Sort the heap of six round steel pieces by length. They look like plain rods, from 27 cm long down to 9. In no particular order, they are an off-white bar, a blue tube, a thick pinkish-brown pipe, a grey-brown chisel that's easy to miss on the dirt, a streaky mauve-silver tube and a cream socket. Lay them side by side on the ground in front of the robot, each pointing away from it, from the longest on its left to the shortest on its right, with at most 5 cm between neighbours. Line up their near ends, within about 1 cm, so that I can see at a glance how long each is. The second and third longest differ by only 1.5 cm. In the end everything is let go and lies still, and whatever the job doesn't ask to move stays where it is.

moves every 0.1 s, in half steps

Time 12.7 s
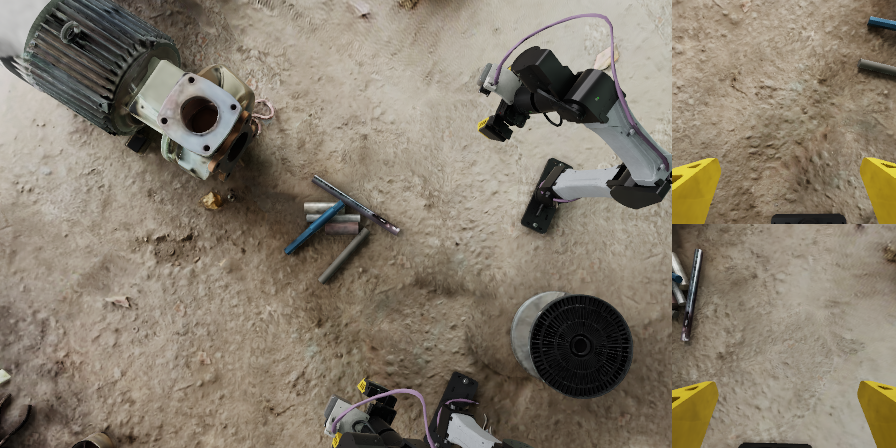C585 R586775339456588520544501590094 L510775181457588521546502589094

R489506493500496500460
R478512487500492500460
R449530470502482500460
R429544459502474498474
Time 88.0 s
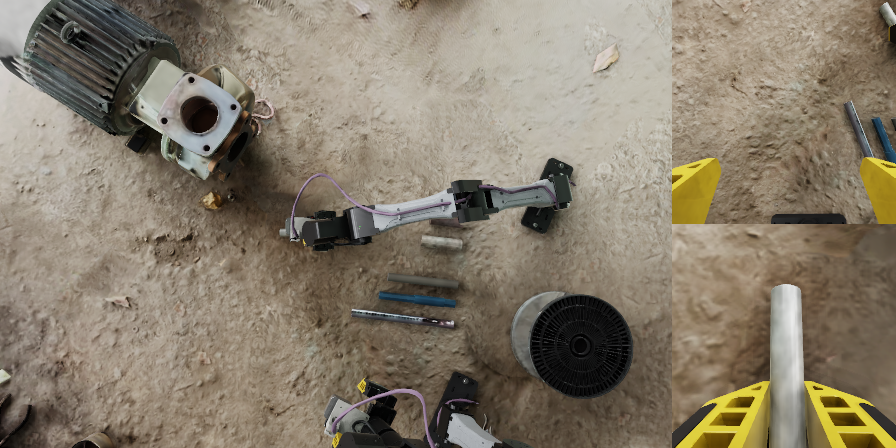C585 R483849277443582502501499600021 L510775181457588521546502589094

R494370499499500512490
R495324497497500520490
R529302490497502524490
R561280483496504528490
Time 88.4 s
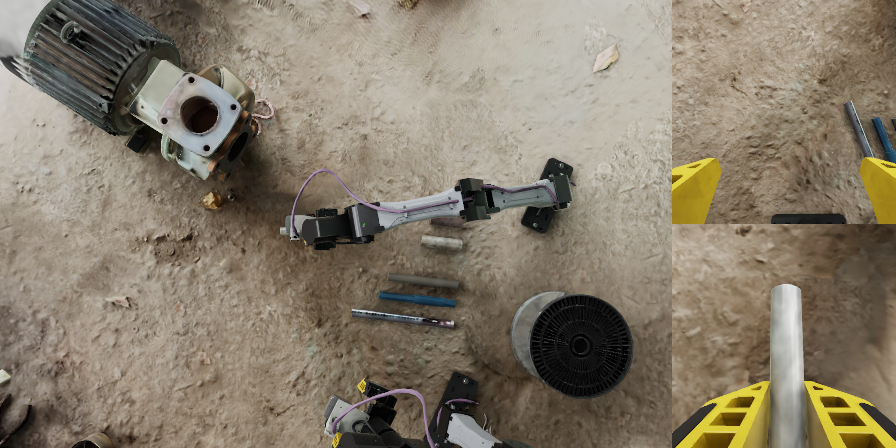C585 R486838277445584502501498600021 L510775181457588521546502589094

R606310469496506528490
R616336453492508533490
R628386441492508535490
R633430440491510531490
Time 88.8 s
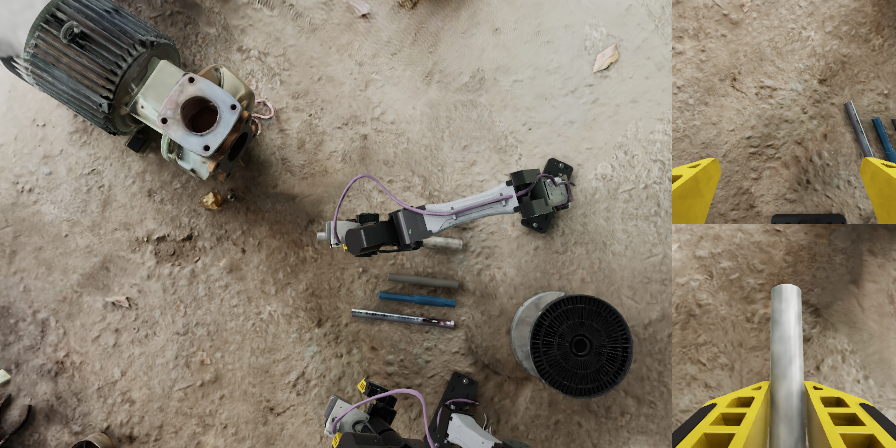C585 R512824271446584502501498600021 L510775181457588521546502589094

R635456447492514527490
R636460451492518525490
R625452457491520529490
R618448459491520529490
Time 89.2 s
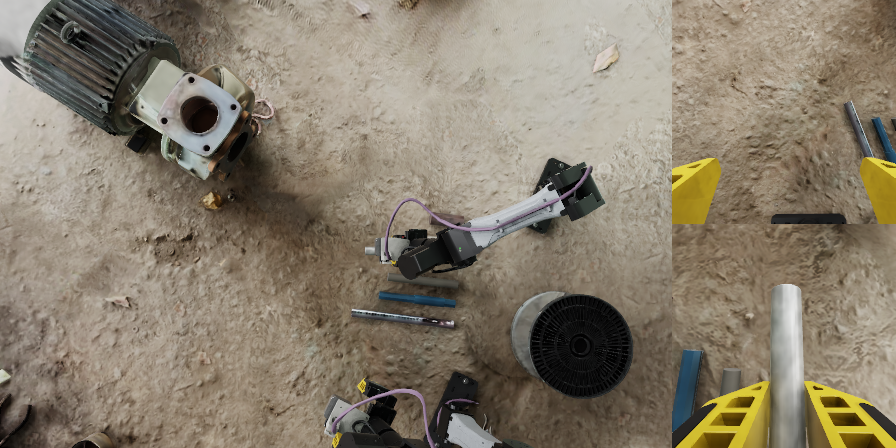C585 R540828262448585504502496600021 L510775181457588521546502589094

R602450466490520526490
R592460474492522525490
R576470483493522521490
R568478491496520518490
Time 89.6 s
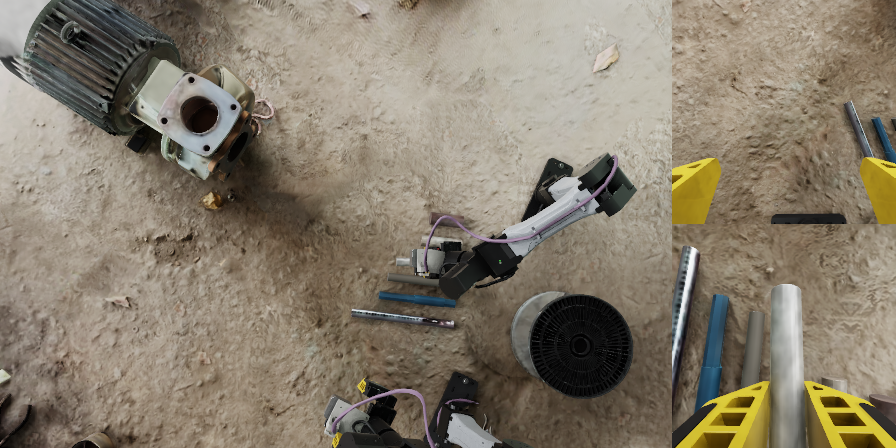C585 R557827256445584504504498600021 L510775181457588521546502589094

R549490501499518514490
R536500506499518514490
R520516513501516515490
R508528512498514516490
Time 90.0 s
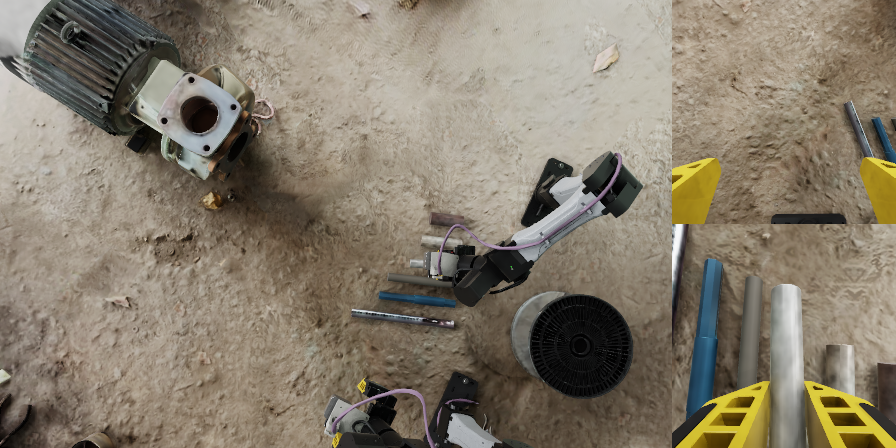C585 R566832255448585507508496600021 L510775181457588521546502589094

R492534508498512518490
R483538504496510519490
R478540499496508519490
R480540499496508519490
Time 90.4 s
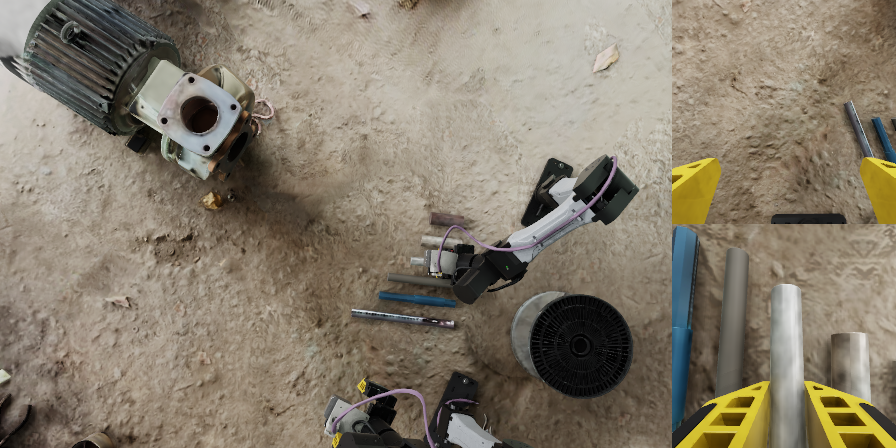C585 R567841256447585508509497599021 L510775181457588521546502589094

R480530499497506520490
R478522497496506519490
R478510497497506520490
R480506499498506518490
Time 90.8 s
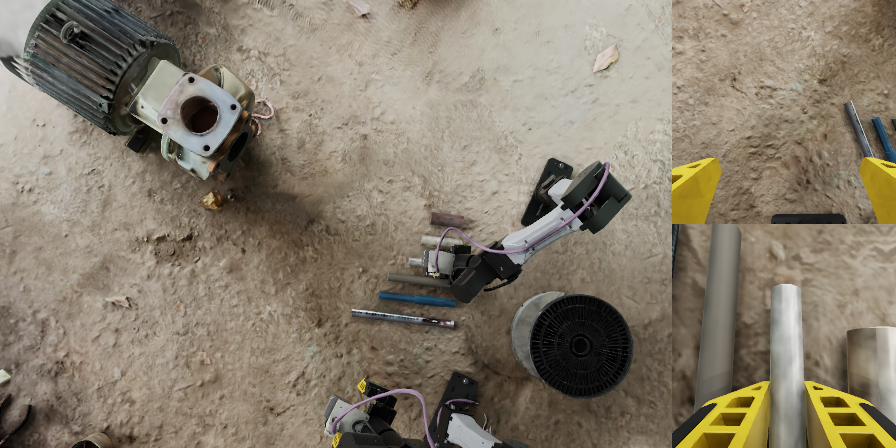C585 R567848255447584507510498600021 L510775181457588521546502589094

R481498502498506518490
R485496503498506516490
R487494505501506515490
R488494506501506513490
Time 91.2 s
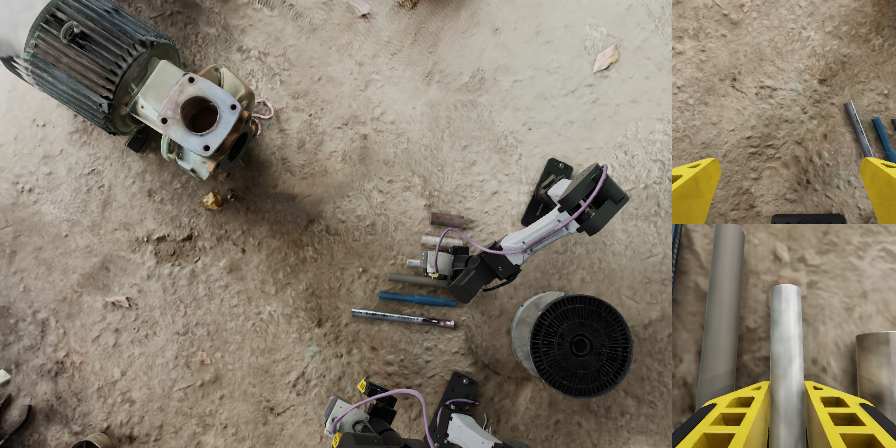C585 R566849255445583506510499600021 L510775181457588521546502589094

R490492508501506513490
R492492508502506511490
R492492508502506511490
R492492508502506511490
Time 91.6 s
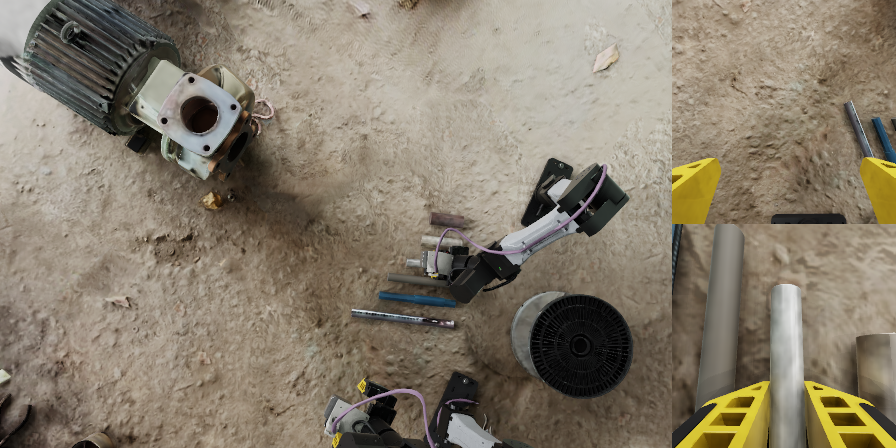C585 R566849255444583507510499599021 L510775181457588521546502589094

R492492506502506511490
R493492505502504509490
R494490501501504506490
R496492499
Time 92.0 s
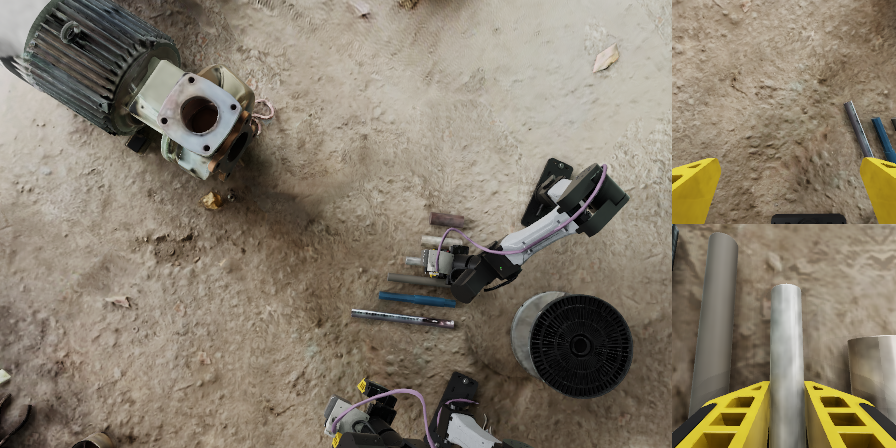C585 R565849256442581509512498599021 L510775181457588521546502589094

R498494500
R498496498
R498496498
R498496498
R498496498
R498496498
R498496498
R498496498
hold
R498496498
R498496498
R498496498498498500514
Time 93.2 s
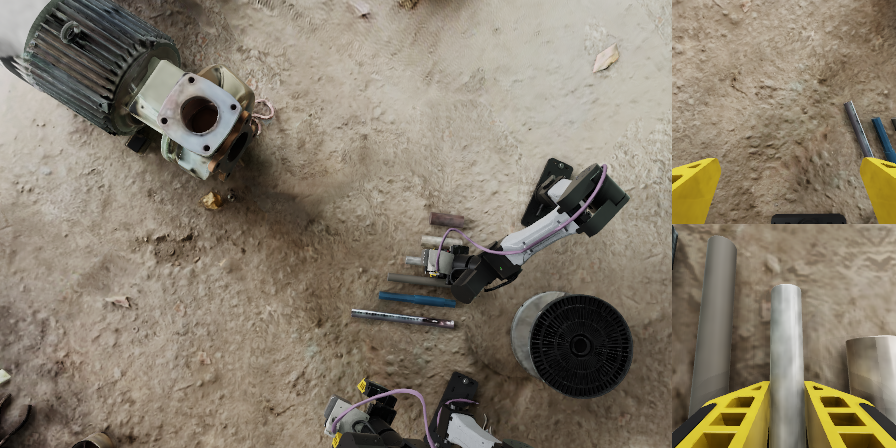C585 R565849256441580509513498599021 L510775181457588521546502589094

R498496498498498500511
R498498498498498500510
R505508503
R514520509504498493500
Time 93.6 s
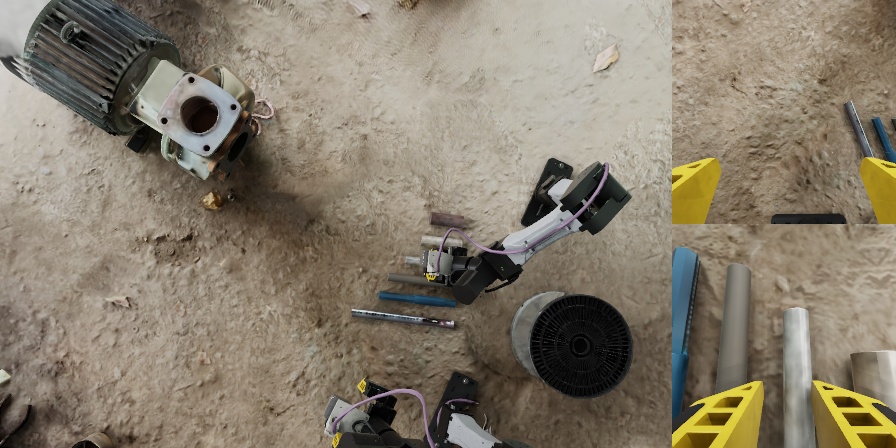C585 R563846254438578507513502599032 L510775181457588521546502589094

R516522510504498491500
R514506509504498493500
R513490507503498495500
R513462507
R509434504
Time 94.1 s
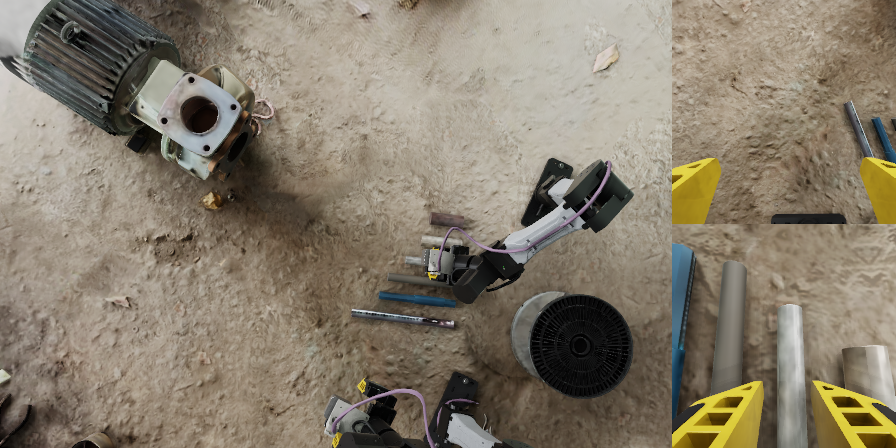C585 R564843255439579508513500599032 L510775181457588521546502589094

R511412498500498492500
R518406494500498484500
R539410492502496466540
R558418491501496449540
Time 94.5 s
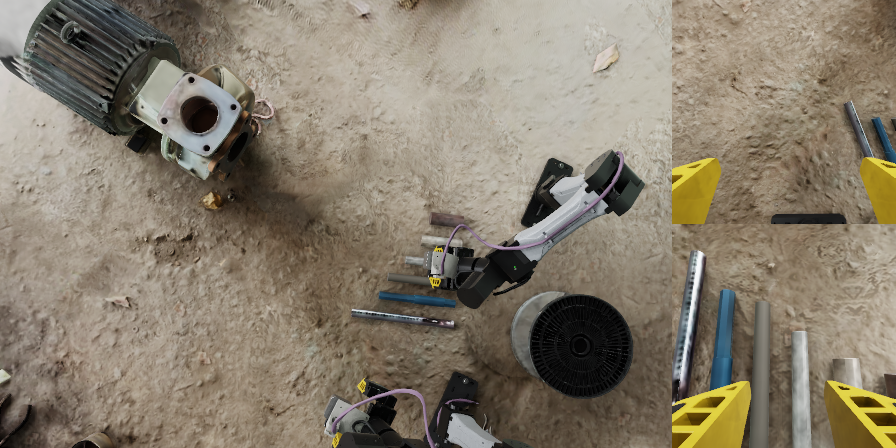C585 R563825252441581505512503599060 L510775181457588521546502589094

R570428491501496441540
R575440497502496439523
R570470506506498446515
R563496510508498455500
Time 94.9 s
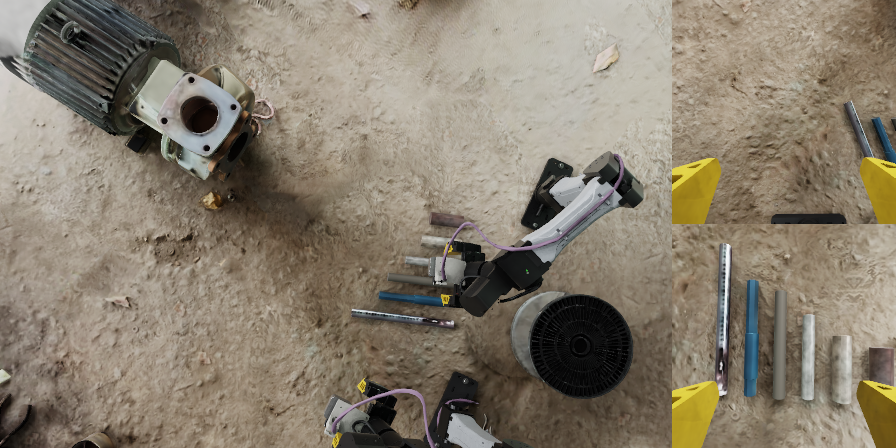C585 R567811249456590501510504599093 L510775181457588521546502589094

R552514514508500465500
R537518510506500475500
R523516505504502482500
R516512502501502486500
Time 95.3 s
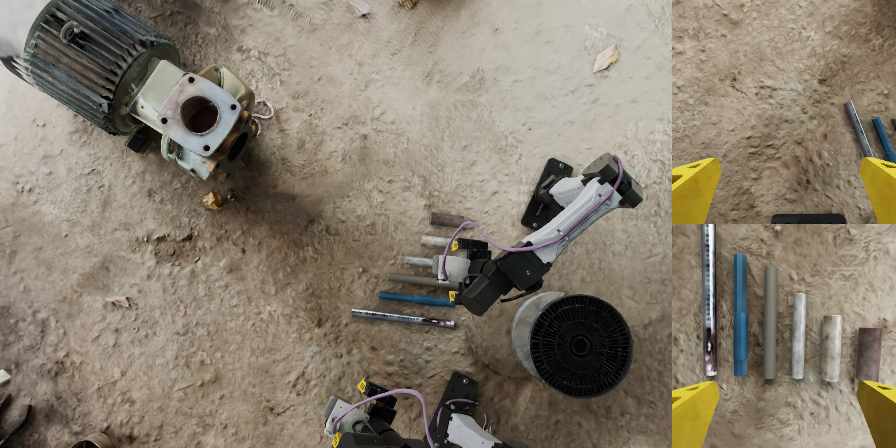C585 R572812250463593503509500600093 L510775181457588521546502589094

R511510498500502490500
R509510498500502490500
R507510497500502492500
R504506499
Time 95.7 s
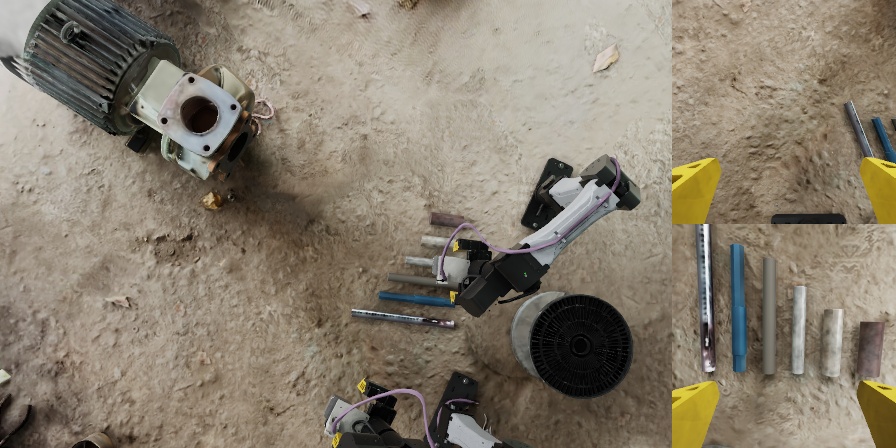C585 R573813250467594504510499600093 L510775181457588521546502589094

R504502501
hold
hold
hold
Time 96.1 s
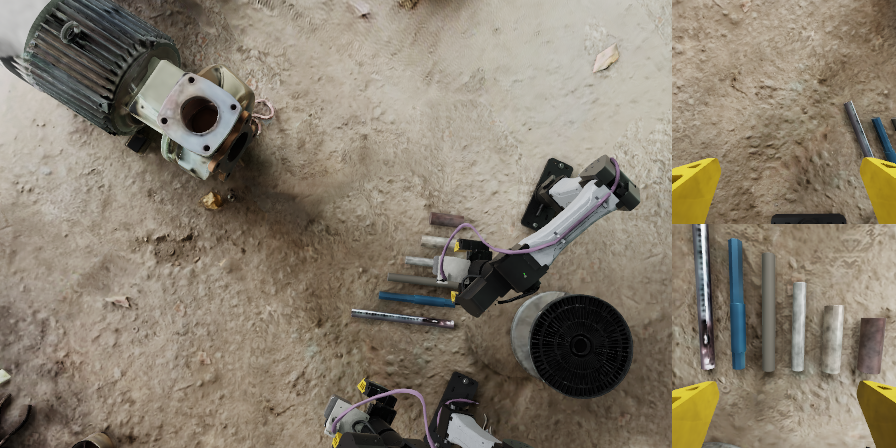C585 R573813250469595504510499599093 L510775181457588521546502589094

hold
hold
hold
hold
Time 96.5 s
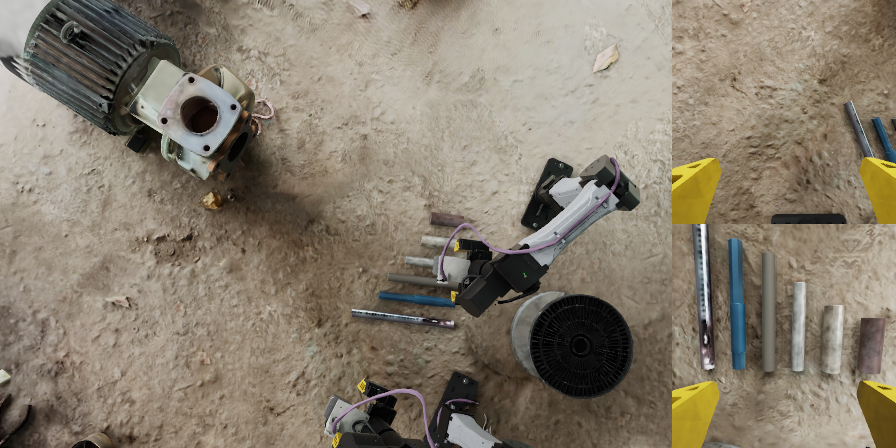C585 R573813250469595504510499599093 L510775181457588521546502589094

hold
hold
hold
hold
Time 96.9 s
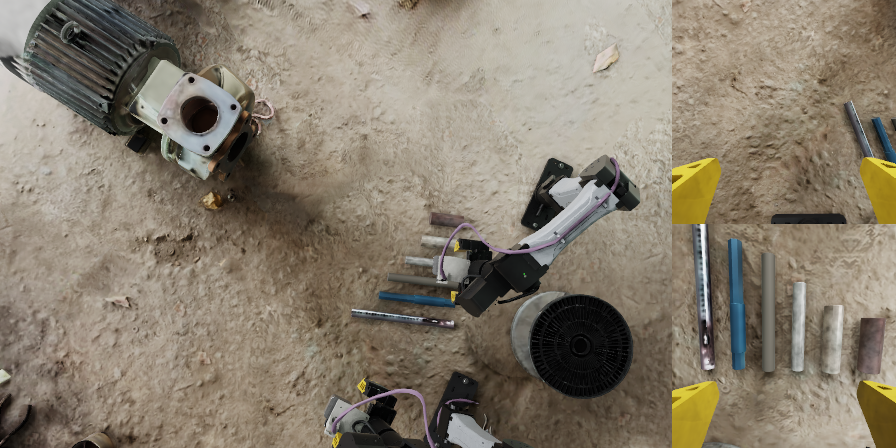C585 R573813250469595504510499599093 L510775181457588521546502589094

hold
hold
hold
hold
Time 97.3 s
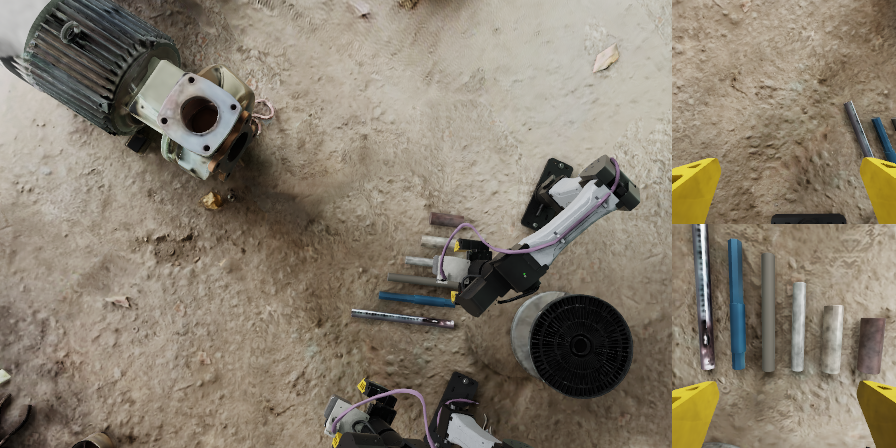C585 R573813250469595504510499599093 L510775181457588521546502589094

done
